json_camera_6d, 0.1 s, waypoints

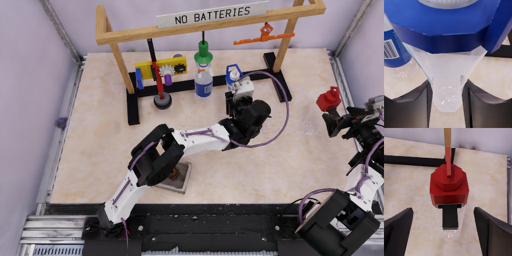R 447 -48 851, -29 -79 53, 96 -26 13, 77. L 144 -115 970, -18 -79 59, 97 -23 -1, 33. Camera 960, -4 -49 -87
{"right": {"position": [0.447, -0.048, 0.851], "rotation": [-0.035, -0.548, -0.836, 0.956, -0.261, 0.131], "gripper": 0.077}, "left": {"position": [0.144, -0.115, 0.970], "rotation": [-0.137, -0.572, -0.809, 0.974, -0.225, -0.006], "gripper": 0.033}}

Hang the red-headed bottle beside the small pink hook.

{"right": {"position": [0.452, -0.060, 0.850], "rotation": [-0.051, -0.535, -0.843, 0.959, -0.261, 0.107], "gripper": 0.078}, "left": {"position": [0.142, -0.108, 0.972], "rotation": [-0.125, -0.575, -0.809, 0.964, -0.262, 0.038], "gripper": 0.000}}
